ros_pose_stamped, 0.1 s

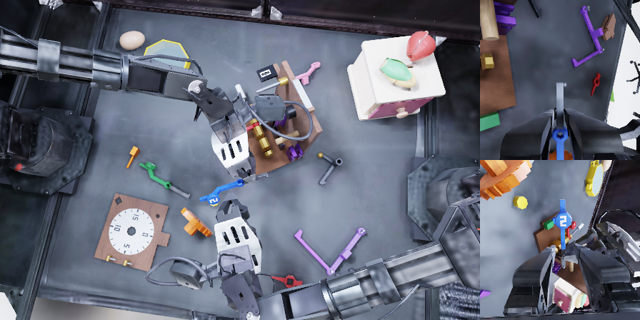R -78 11 143, 73 30 -62, 56 27 78, 25. L -18 -15 120, -44 -50 -75, -72 -30 62, 7. Camera -128 -18 718, 23 4 -97, 13 -99 -1
right_pose: {position: {x: -0.0783, y: 0.0107, z: 0.1427}, orientation: {x: 0.486, y: 0.757, z: 0.357, w: 0.250}}
right_gripper: {position: 0.0255}
left_pose: {position: {x: -0.0185, y: -0.0152, z: 0.1203}, orientation: {x: 0.805, y: -0.476, z: -0.065, w: 0.349}}
left_gripper: {position: 0.0071}

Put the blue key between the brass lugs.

right_pose: {position: {x: -0.0739, y: 0.0137, z: 0.1380}, orientation: {x: 0.487, y: 0.757, z: 0.357, w: 0.250}}
right_gripper: {position: 0.0251}
left_pose: {position: {x: -0.0185, y: -0.0152, z: 0.1203}, orientation: {x: 0.805, y: -0.476, z: -0.064, w: 0.349}}
left_gripper: {position: 0.0000}
